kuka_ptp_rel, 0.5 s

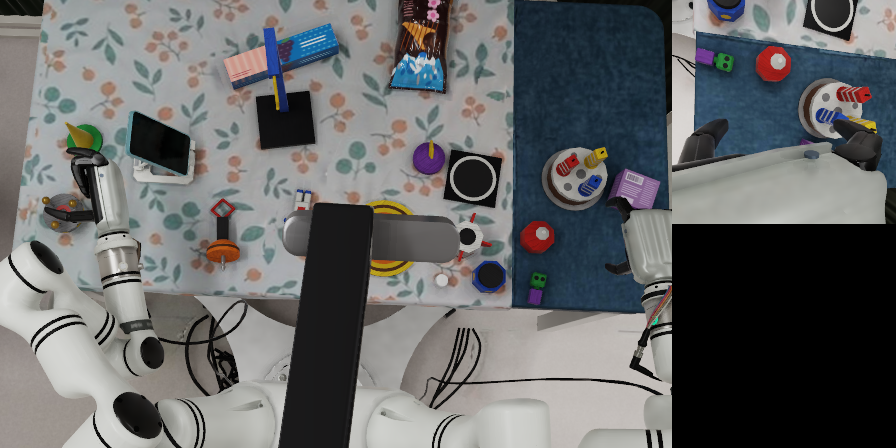R joints 5 -42 7 -104 -88 64 10, 328 -437 185, 23 30 -93, 96 7 26, 87, tips -2 50 130, -2 152 138, -12 91 82, -30 90 78, -49 95 76. L joints -47 -86 15 -121 32 125 125, 366 425 209, 24 91 -35, 97 -24 2, 89, tips 15 45 134, 16 148 142, 22 87 83, 39 88 76, 57 95 71. Camera 70 -19 1449, 20 1 -98, 5 -100 0

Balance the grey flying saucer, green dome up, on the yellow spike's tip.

R: GRIP(91.7)
L: PTP_REL {A1 18.26, A2 -21.56, A3 3.52, A4 41.06, A5 9.55, A6 -11.79, A7 -3.54}
L: GRIP(86.4)
